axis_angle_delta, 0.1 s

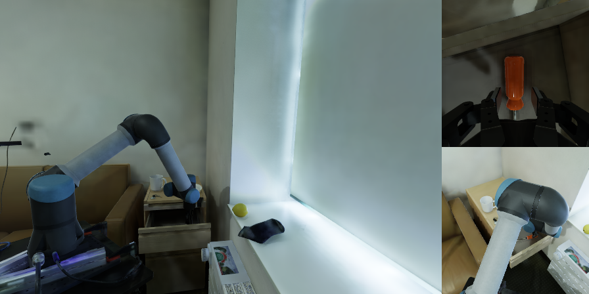R 655 47 79, -1 1 -100, -83 -56 0, 41. Camera -204 -851 713, 78 61 -13, 61 -79 1

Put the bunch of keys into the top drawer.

position: 0.1 0.0 0.5; rotation: 0.52 -0.85 -0.02 0.1; gripper: 4.1
